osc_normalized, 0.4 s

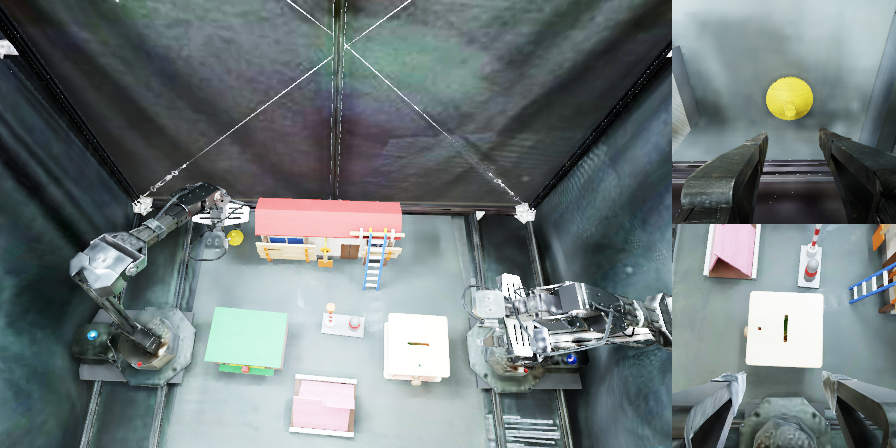R -4 -301 340, 1 45 -89, 100 0 1, 54. L 329 297 71, 0 -1 -100, -1 100 -1, 39. Camera -216 4 1238, 43 -1 -90, 2 -100 2

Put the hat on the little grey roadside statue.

[0.000, 0.000, 0.000, 0.000, 0.000, 0.000, -0.69, -0.002, 0.000, -0.001, 0.000, 0.000, 0.000, -0.22]
